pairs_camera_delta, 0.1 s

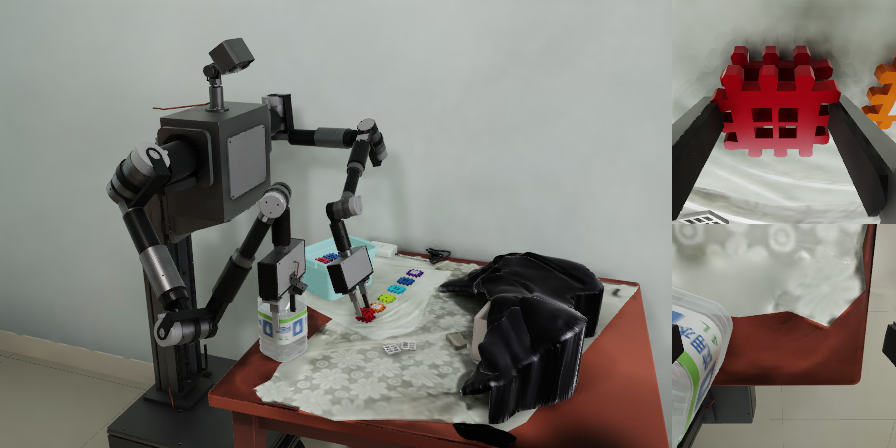R -117 210 1473, 1 94 35, -36 33 -87, 82. L 77 239 1822, 29 94 17, 51 -30 81, 43. Camera 881, 0 -94 -34

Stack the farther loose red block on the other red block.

L: position x=-1 y=+6 z=+2 rotation rx=+0.0 ry=-0.1 rz=+0.2 grip=-7
